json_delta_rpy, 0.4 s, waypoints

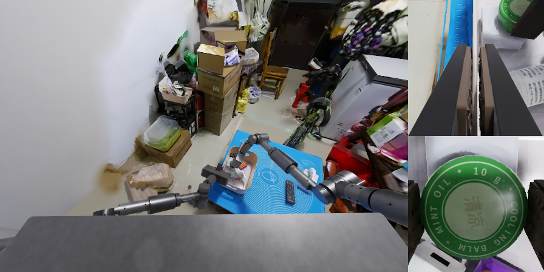R 591 -207 49, 9 18 -98, 90 -44 0, 47. L 520 -112 107, 67 -38 -64, -45 -89 7, 2. Base. Camera 84 1 912, 66 0 -75, -1 -100 -1

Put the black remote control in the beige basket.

{"right": {"position": {"x": 2.3, "y": 2.5, "z": 1.2}, "rotation": {"roll": 0.2, "pitch": -0.3, "yaw": 0.1}, "grip": 0.75}, "left": {"position": {"x": 0.1, "y": 0.2, "z": 0.0}, "grip": 0.00}}
